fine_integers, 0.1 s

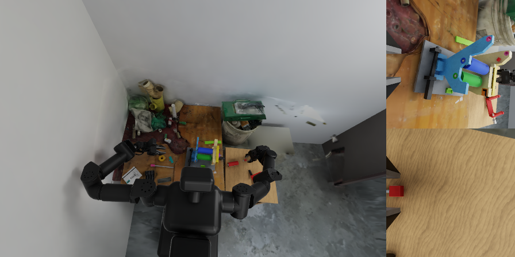R 413 -449 1, -9 23 -97, -93 -38 0, 37. L 339 251 221, 15 -76 -63, -98 -20 0, 30. Camera -85 14 1424, 47 2 -88, 9 -100 2
41343,-44906,140,-24738,16613,3125,3695,33887,25105,22102,18787,-15371,8961,2980

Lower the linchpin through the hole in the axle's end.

41456,-44608,-447,-24719,16585,3124,3638,33904,25109,22115,18777,-15374,8978,3036
